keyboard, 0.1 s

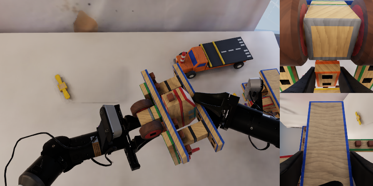R 140 512 251, -88 16 45, 20 98 4, 63. L 29 556 206, 94 12 32, 33 -3 -94, 32. Camera 845, 0 88 48, 100 0 0

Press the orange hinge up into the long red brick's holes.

R> s1 x41 L> a1 f5 s1 x2
